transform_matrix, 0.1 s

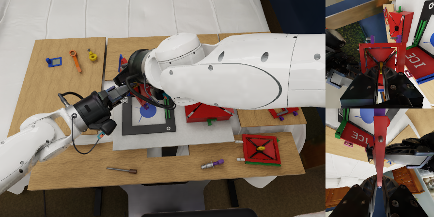R 439 116 297, 56 48 -67, -59 80 8, 10. L 408 114 242, 60 -80 -7, 21 24 -95, 7. Camera 89 34 735, 44 -2 -90, -4 -100 0
right matrix: -0.575 -0.594 0.563 0.439 -0.353 0.801 0.484 0.116 -0.738 0.079 -0.670 0.297; gripper: 0.010
left matrix: -0.776 0.207 0.596 0.408 -0.551 0.238 -0.800 0.114 -0.307 -0.949 -0.071 0.242; gripper: 0.007

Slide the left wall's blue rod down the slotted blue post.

right matrix: -0.575 -0.595 0.562 0.439 -0.354 0.800 0.485 0.115 -0.738 0.080 -0.670 0.297; gripper: 0.000
left matrix: -0.780 0.208 0.590 0.408 -0.545 0.236 -0.804 0.114 -0.306 -0.949 -0.071 0.242; gripper: 0.021
